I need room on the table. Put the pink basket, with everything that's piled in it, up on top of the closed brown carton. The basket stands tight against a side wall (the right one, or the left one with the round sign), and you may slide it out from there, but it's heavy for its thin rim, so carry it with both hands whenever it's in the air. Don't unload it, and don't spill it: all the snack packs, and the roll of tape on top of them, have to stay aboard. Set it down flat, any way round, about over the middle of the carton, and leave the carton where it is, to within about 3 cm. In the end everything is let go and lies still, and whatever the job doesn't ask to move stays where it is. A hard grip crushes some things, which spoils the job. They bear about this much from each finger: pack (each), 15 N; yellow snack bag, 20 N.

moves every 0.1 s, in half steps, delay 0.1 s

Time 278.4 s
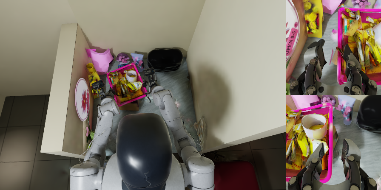C567 R503767390460551576591514539037e562769280 L441766368478561576591486538038e431770259

done
